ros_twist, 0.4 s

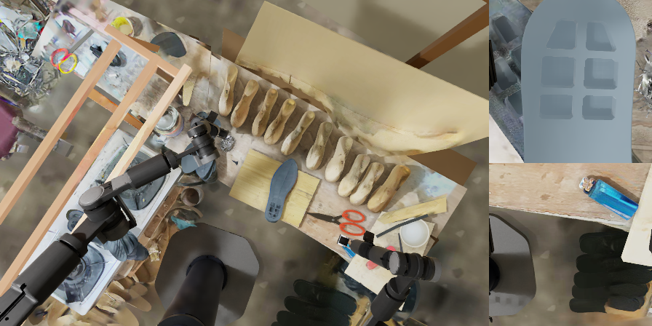R 449 -427 183, -5 0 -100, -5 -100 0, 75. L 683 162 73, 19 4 -98, -14 -99 -7, 75. Camera 535 -17 1364, 4 1 -100, 33 -94 0

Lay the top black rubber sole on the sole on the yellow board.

right_twist: {linear: {x: 0.000, y: 0.000, z: 0.000}, angular: {x: 0.00, y: 0.00, z: 0.00}}
right_gripper: {position: 0.075}
left_twist: {linear: {x: 0.009, y: 0.001, z: -0.019}, angular: {x: 0.00, y: 0.00, z: 0.00}}
left_gripper: {position: 0.075}
